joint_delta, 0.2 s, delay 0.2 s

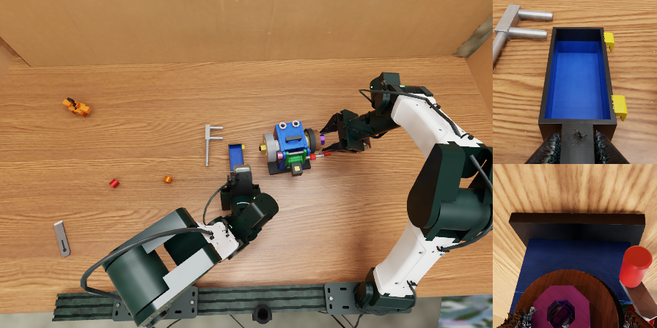R joints -6 118 87 -58 -39 80, 394 -191 99, 7 60 -79, -99 -3 -11, 43. L joints -53 108 31 34 -49 -34, 314 51 45, 90 8 -44, 8 -100 -2, 16. Camera 62 39 785, 37 -2 -93, -3 -100 1

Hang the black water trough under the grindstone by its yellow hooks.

R434578573410374386457 L500500500500500500484
